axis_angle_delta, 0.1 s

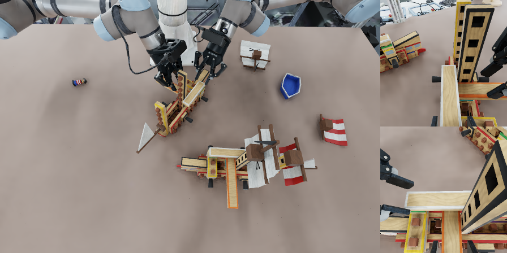R 354 6 135, 28 38 -88, 81 -59 0, 43. L 338 109 145, 57 -40 -72, -58 -81 -1, 43. Camera 803 7 704, -42 7 -91, 6 100 5

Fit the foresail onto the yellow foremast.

right position: -2.2 -4.4 4.8; rotation: 0.82 -0.57 0.00 7.2; gripper: 4.3
left position: -1.8 4.9 3.1; rotation: 0.10 0.50 0.86 8.4; gripper: 4.3
